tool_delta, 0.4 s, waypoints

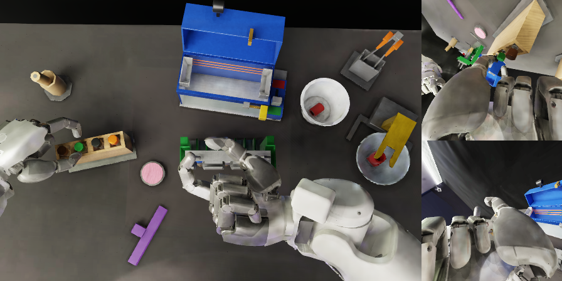R -17 540 75, -57 -43 70, 78 -2 62, 21, tips -51 -72 198, -48 -99 197, -29 -70 100, -9 -76 95, 9 -85 85. L -264 756 117, 57 82 8, -7 -6 100, 28, tips -46 78 194, -44 113 193, -23 78 97, -4 79 90, 17 85 83. Camera 866, -1 99 16, 100 1 0

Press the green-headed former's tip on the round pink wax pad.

R500500500500500500502t500500500 L509499514500500500503t500501500i500499500m500500500r500500500
